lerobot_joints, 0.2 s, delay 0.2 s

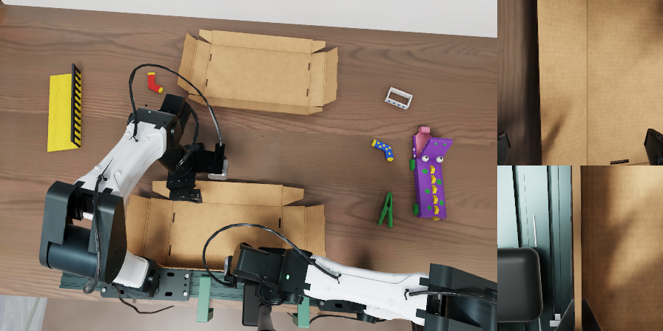R joints 80 77 36 -36 -1 -11, 40 -13 42, 2 22 -98, 100 1 2, 2. L joints -12 95 59 -62 22 78, 232 144 90, -18 -35 -92, -98 -2 20, 87. Camera 10 23 925, 31 1 -95, 6 -100 1
{"right_j1.pos": 80.4, "right_j2.pos": 77.4, "right_j3.pos": 36.0, "right_j4.pos": -36.1, "right_j5.pos": -1.4, "right_j6.pos": -11.5, "right_grip.pos": 3, "left_j1.pos": -11.5, "left_j2.pos": 94.6, "left_j3.pos": 59.2, "left_j4.pos": -61.9, "left_j5.pos": 21.6, "left_j6.pos": 77.9, "left_grip.pos": 96}

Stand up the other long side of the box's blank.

{"right_j1.pos": 81.4, "right_j2.pos": 76.5, "right_j3.pos": 34.5, "right_j4.pos": -35.9, "right_j5.pos": -1.6, "right_j6.pos": -11.2, "right_grip.pos": 0, "left_j1.pos": -10.8, "left_j2.pos": 98.2, "left_j3.pos": 53.5, "left_j4.pos": -54.4, "left_j5.pos": 21.7, "left_j6.pos": 78.7, "left_grip.pos": 96}
